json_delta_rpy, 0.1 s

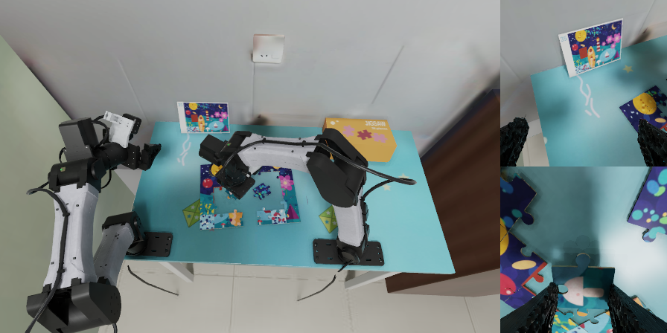R 169 33 38, 2 7 -100, -60 -80 -7, 44. L 231 282 198, 76 -33 -57, -39 -92 1, 94. Camera -195 -25 826, 50 1 -87, 4 -100 1

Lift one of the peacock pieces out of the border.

{"right": {"position": {"x": -0.2, "y": 0.3, "z": 0.0}, "rotation": {"roll": 0.2, "pitch": -0.1, "yaw": 0.1}, "grip": 0.34}}
